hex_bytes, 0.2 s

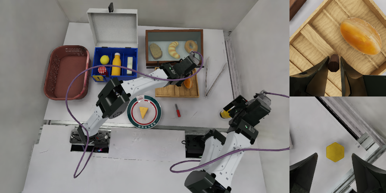R 476 715 164, 55 65 52, 69 0 -73, 66. L 200 737 347, 45 77 45, 71 1 -71, 18. Camera 839, 1 95 31, 100 -2 0

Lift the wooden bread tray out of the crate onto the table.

8008008007F58038023C18088058028048097FDFFF
